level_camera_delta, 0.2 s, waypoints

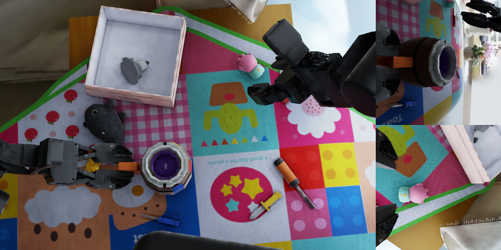R 161 1041 353, -36 87 33, 67 0 74, 56. L -124 1049 159, 88 47 0, 1 -1 -100, 16. Camera 1115, 0 97 23, 100 0 0

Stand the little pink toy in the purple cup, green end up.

R505507502500500500499 L500500500500500500484
